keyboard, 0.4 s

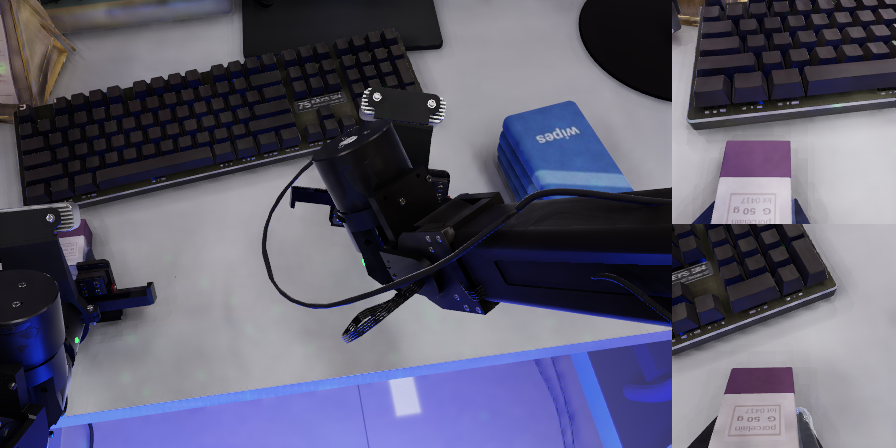R 48 566 419, 0 60 80, 99 9 -7, 31. L -251 596 348, -13 43 89, 99 1 15, 32. Camera 611, 0 84 55, 100 0 0

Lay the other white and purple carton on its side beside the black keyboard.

R> d9 f5 w11 i5 q5 l2 x7 L> x2
